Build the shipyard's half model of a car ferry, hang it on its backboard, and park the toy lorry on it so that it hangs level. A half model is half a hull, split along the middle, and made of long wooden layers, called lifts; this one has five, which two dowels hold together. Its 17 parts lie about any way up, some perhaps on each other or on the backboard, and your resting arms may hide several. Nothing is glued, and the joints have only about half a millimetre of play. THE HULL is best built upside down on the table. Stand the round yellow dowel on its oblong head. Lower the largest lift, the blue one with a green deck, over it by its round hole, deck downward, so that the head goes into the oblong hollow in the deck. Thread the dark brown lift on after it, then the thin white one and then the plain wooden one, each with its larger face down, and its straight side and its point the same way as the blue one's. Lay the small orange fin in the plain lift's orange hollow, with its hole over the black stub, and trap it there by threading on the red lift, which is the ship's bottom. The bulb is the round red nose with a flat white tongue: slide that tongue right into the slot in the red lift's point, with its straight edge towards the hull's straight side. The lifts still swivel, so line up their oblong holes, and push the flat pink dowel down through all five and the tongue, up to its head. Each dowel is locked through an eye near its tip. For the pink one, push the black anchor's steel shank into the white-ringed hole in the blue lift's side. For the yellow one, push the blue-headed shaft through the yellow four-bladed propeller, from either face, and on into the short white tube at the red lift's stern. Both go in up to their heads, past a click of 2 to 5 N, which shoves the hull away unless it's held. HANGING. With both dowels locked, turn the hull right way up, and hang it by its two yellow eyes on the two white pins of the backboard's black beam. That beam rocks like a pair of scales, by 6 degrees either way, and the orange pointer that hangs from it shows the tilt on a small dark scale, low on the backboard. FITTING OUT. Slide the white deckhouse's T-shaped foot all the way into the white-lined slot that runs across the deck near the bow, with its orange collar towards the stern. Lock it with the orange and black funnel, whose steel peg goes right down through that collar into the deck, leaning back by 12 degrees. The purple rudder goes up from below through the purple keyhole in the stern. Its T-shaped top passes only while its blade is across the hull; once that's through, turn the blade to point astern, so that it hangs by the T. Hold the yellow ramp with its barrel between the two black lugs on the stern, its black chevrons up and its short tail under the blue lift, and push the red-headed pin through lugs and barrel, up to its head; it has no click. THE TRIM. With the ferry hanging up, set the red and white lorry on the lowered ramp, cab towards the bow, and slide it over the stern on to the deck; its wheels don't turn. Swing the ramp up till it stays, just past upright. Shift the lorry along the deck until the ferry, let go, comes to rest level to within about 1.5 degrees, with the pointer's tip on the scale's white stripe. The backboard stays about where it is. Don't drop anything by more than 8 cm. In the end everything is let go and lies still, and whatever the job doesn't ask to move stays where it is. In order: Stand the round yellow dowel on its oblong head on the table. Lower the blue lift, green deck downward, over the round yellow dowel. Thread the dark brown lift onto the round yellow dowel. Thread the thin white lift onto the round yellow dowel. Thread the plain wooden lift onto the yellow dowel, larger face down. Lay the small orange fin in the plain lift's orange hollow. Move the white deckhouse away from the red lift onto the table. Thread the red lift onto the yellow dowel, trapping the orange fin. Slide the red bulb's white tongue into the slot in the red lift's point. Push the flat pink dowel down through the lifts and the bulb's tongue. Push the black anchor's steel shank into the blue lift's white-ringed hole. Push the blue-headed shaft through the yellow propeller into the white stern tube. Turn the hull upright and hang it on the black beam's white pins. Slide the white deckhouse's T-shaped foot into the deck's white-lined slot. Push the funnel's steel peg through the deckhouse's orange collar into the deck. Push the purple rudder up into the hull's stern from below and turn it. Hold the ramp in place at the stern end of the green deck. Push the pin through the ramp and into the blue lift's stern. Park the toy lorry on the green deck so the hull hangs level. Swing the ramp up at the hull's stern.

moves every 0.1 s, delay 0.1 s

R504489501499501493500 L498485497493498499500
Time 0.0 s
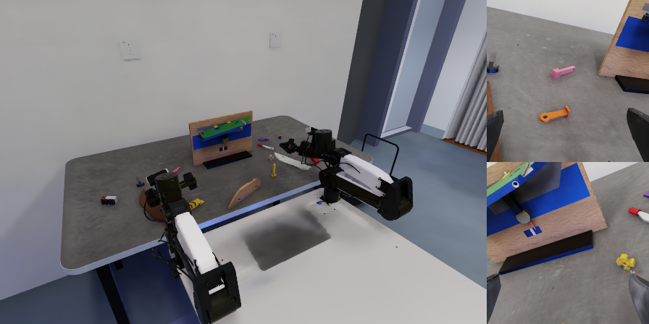C530 R550629513432522570570545555089 L441632447474523594590472532088

R507478503497503486500 L497470494485496499500
R509472505497503482500 L493465495480494500500
R511477505496503480500 L491473496477494500500
R510480505496502479500 L489477498476494502500
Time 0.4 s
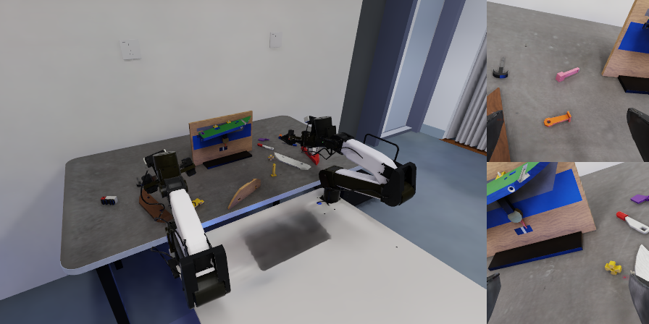C530 R553619514439537570579533551089 L440616446470540586588478541088

R510480505496502479500 L489478500476495503500
R510481505496501479500 L489479503476496504500
R510482505496500479500 L489480505476497505500
R508488504497499483500 L492492503484498504500
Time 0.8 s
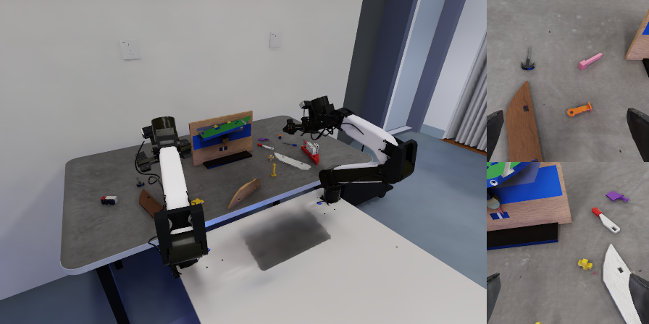C530 R555609516452554569586514549089 L436604447464560572587494549088

R506494502498499488500 L495503500491499502500
R504496501498500491500 L498506499495500501500
R503495502499500493500 L498504502
R504494503499500493500 L498504502
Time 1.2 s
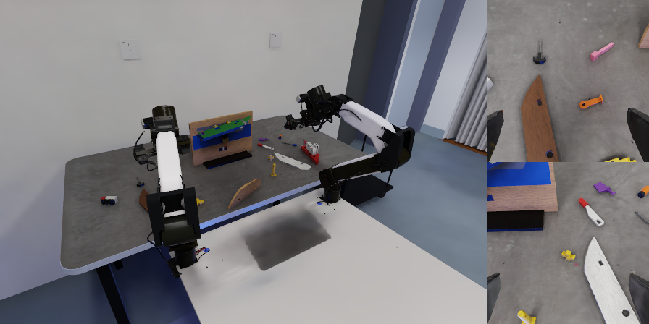C530 R557607517458562567587505549089 L436604447463563568587498549088

R504494502499499493500 L498503502
R503497502499500495500 L499502502
R502500501
hold
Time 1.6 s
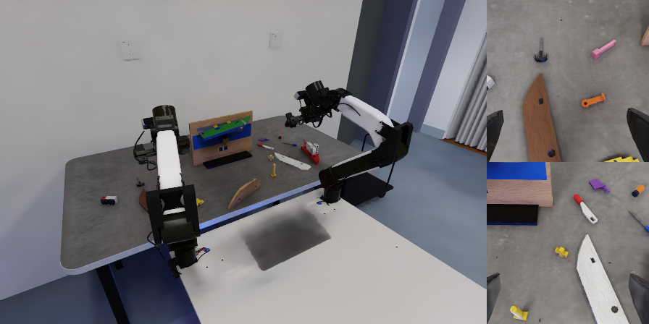C530 R557605518462565566587501550089 L435605447462564567587500549088

hold
hold
R506498488495500497500 L508499489495500496500
R512497475489500494500 L517499479489500492500
R516498469485500492500 L520500471486500490500
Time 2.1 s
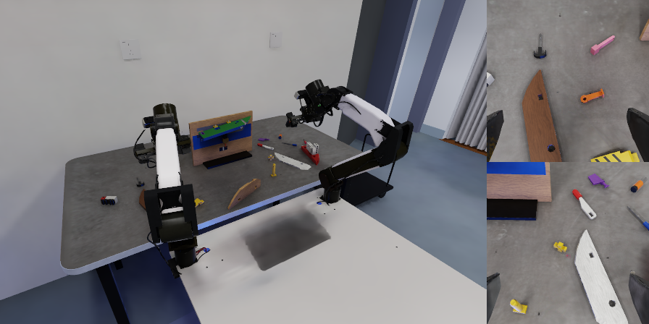C530 R559604514463569562586500551089 L438603444465569564588499548088

R517501471485501492500 L517502470486499491500
R515503476488501494500 L513502474488499493500
R513502480491501495500 L510502478491499495500
R511501483493501496500 L507501482492499496500
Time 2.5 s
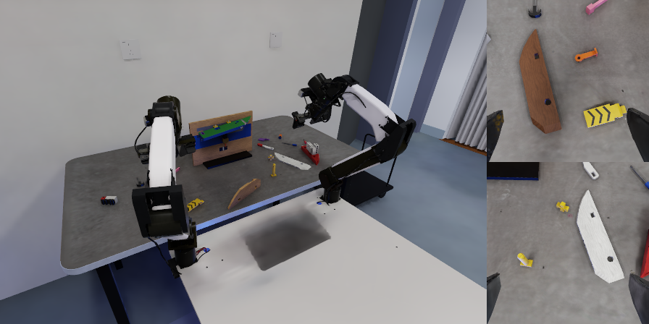C530 R564603505469580551586501551089 L444603435472580553588499548088

R509500487494501496500 L505500485494498497500
R508500490495501497500 L504501488495499498500
R506500492496501498500 L503501489496499498500
R505500492497500498500 L503500490496499498500
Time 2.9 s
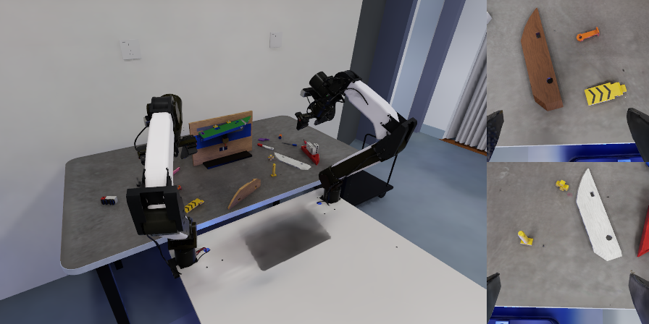C530 R567602501473584546586500550089 L445602430474584548587499549088

R505500492497500498500 L503500491496499498500
R506501493497501498500 L504501491496499498500
R505501494497501498500 L503501492497499499500
R503501496 L501501495
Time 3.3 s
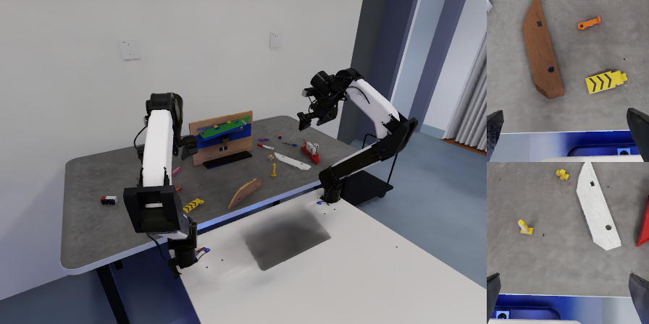C530 R569602498475586544586500551089 L447602428476586544587500549088

R502501498 L500501497
hold
hold
hold
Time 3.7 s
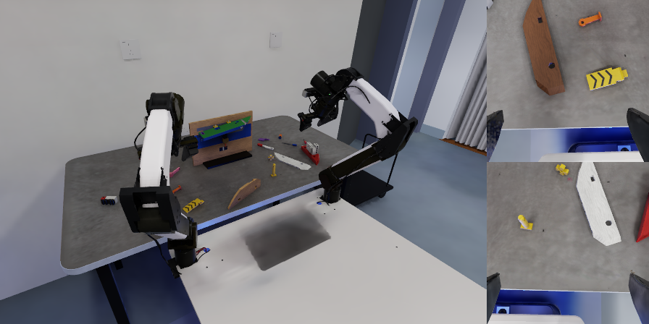C530 R569602498475587543586500551089 L447602427475586544587500549088

hold
R491509507498502500460
R481517515496503499460
R475520520495503499460
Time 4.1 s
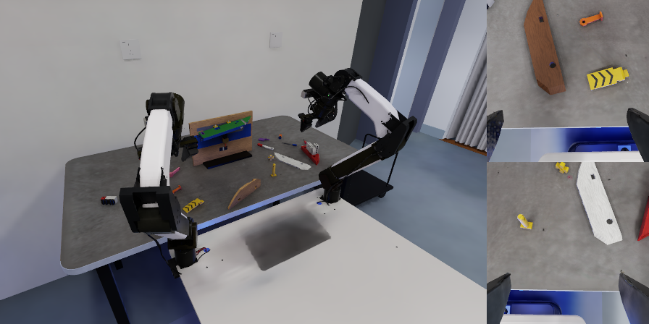C530 R566606500477589540587500550055 L447602427475587544587500550088

R474521519495503500479
R474524516496503500492
R474525514496503500500
R475526512496503499500
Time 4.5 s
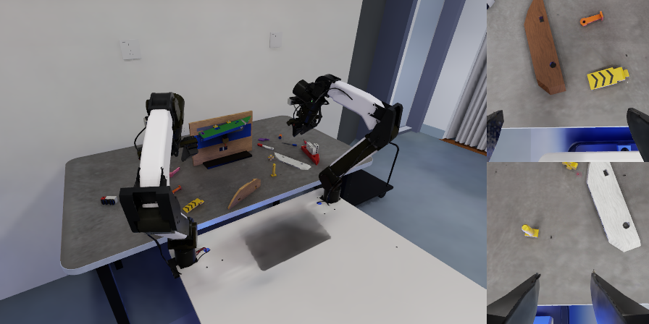C530 R557615506481592534589501547035 L447602427475587544587500550088

R476528510496503499500
R477529509497504499500
R478530506497504499500
R479531504497504498500
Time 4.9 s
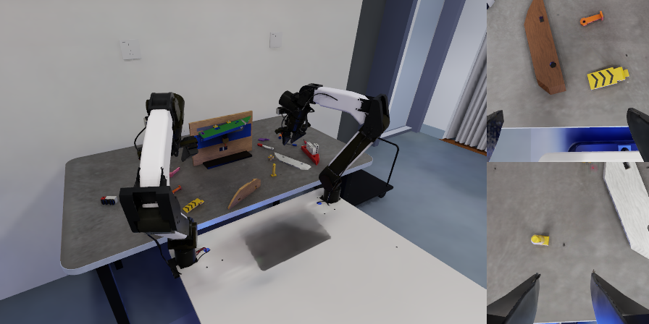C530 R549627508485594529590501543035 L447602427475587543587500550088

R482529503497503498500
R488518503
R491515502500502499500
R492516500500502499500
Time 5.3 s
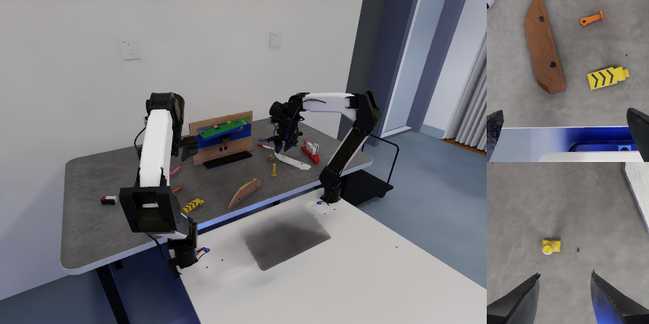C530 R544636509487596527591501541035 L447602427475587543587500550088

R493517499499502499500
R494513500499502499500
R495511500
R496510500
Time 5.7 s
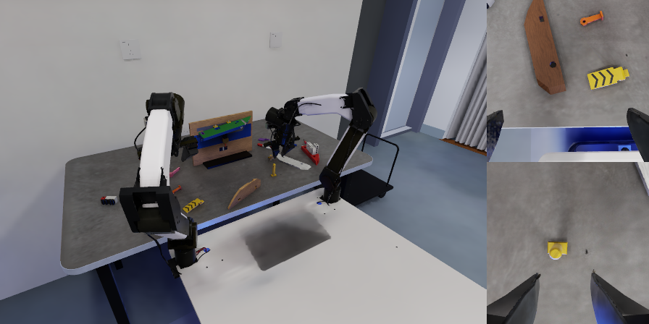C530 R541641508489596525592500539035 L447602427475587543587500550088

R497509500500501499500
R497508500
R497508500500501499500
R497507500
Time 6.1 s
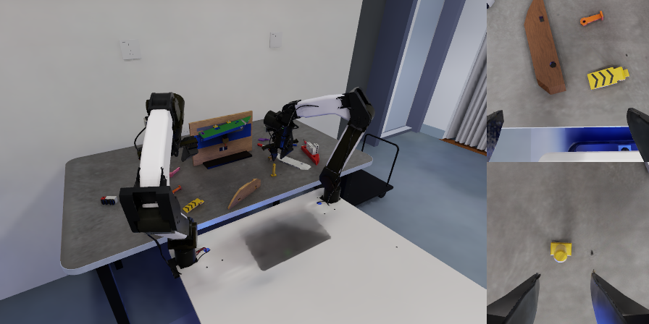C530 R540644508490596525592500538035 L447602427475587543587500550088

R498505500
R500503500
hold
hold
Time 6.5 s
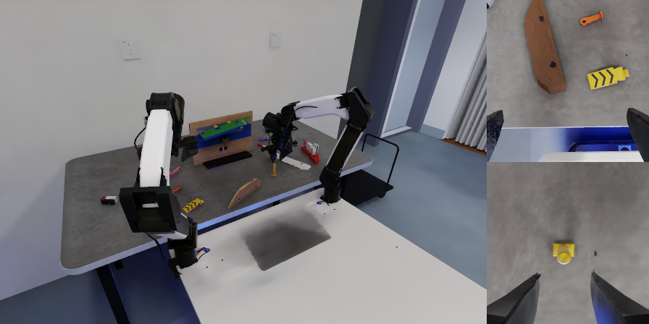C530 R540645508490596525592500538035 L447602427475587543587500550088

hold
hold
R498509504499501499500
R497516507498501499500
R497513506
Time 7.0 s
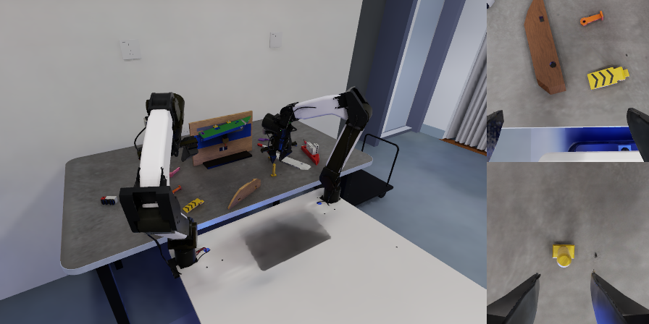C530 R540648509492597524593498537035 L447602427475587543587500550088

R496510504
R496511503498500501500
R497510502
R498508502
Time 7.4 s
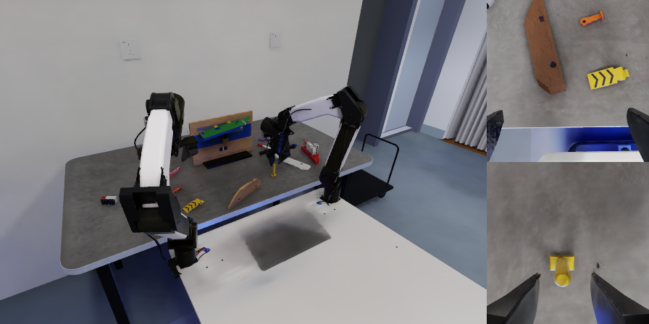C530 R539652511492597523594499535035 L447602427475587543587500550088

R498508501
R498507500
R498507500
R498507501
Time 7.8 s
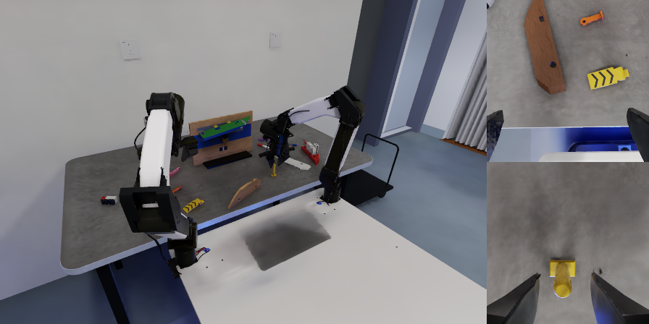C530 R539655511492597523593499536035 L447602427475587543587500550088

R499507501
R499504500
R499502499
R499501499499499500465
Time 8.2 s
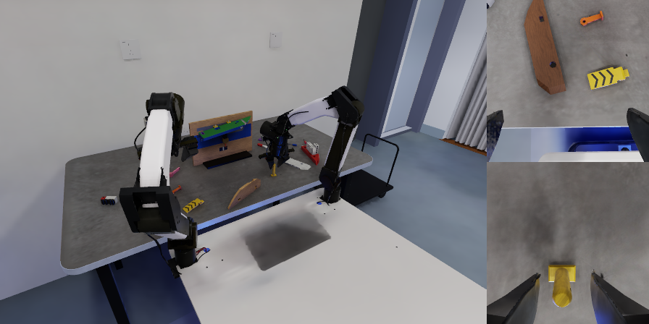C530 R539656512492597523594499535035 L447602427475587543587500550088

R499501499499499500465
R499501499499499500481
R499500499499499500489
R499500499499499500489
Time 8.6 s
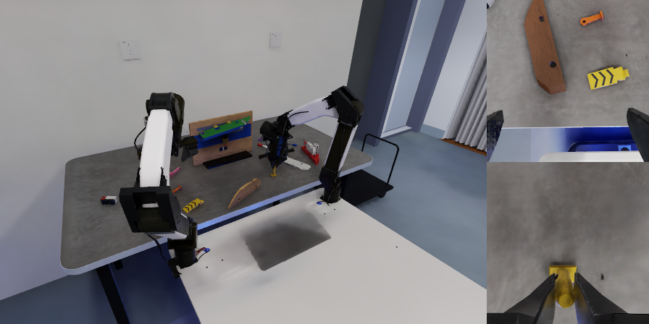C530 R538656512492597523593499536012 L447602427475587543587500550088

R500500499500500500489
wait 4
R497489499
R495478499500499500490
R482477500500498500490
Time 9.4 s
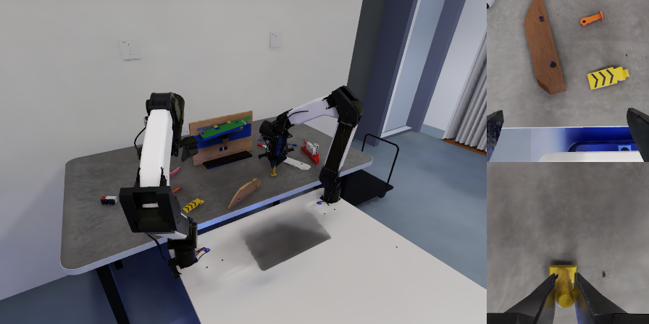C530 R537653511492597523593499537012 L447602427475587543587500550088

R471483499500497499490
R467489499
R467492499501498498490
R467494498501498498490
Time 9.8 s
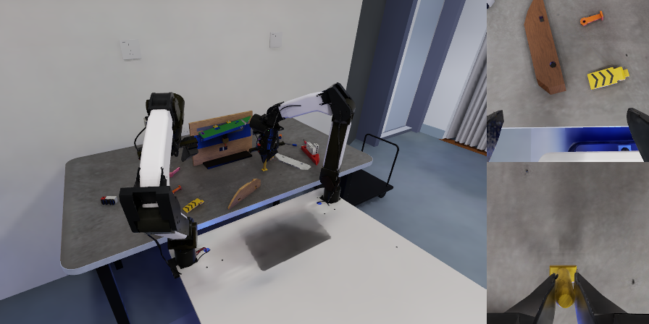C530 R524647510491597521591499542012 L447602427475587543587500550088

R467495497501498499490
R467497496502498499490
R466499494502498498490
R467500493502498498490
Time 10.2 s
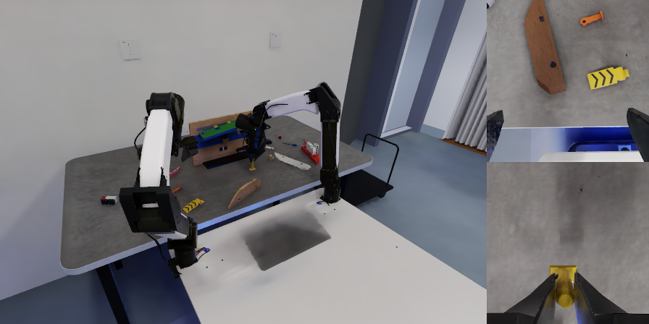C530 R510646507490597521589499546012 L447602427475587543587500550088

R472503492502498499490
R477505493
R481506495502499499490
R485505497
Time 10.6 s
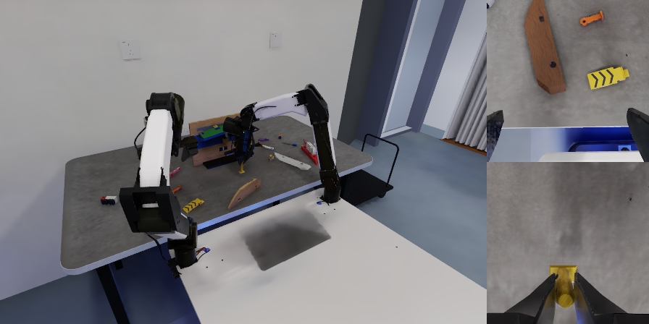C530 R500648503490597521587498549012 L447602427475587543587500550088

R488504498
R493503500
R497505502
R499507503
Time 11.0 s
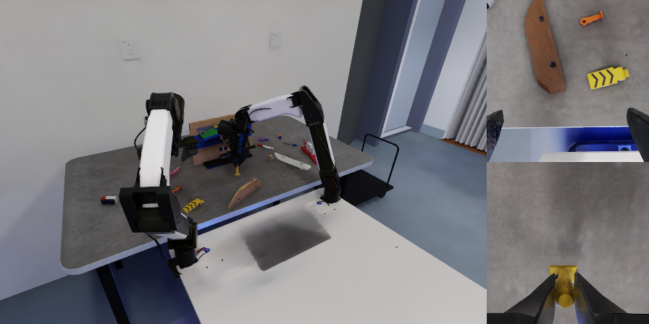C530 R497649502490597521587498549012 L447602427475587543587500550088

R499509503
R499509503
R499509503
R499508503
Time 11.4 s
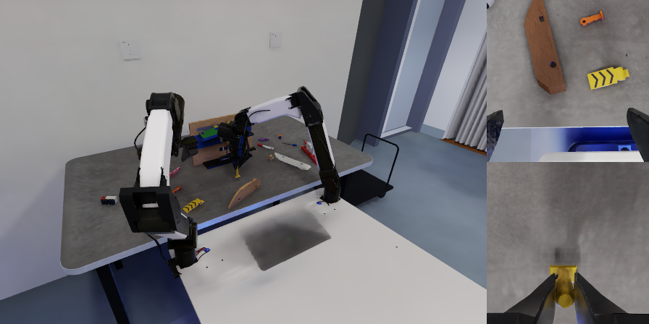C530 R497652502491597521587498549012 L447602427475587543587500550088

R499505504
R499502504
R500501503
R500501503
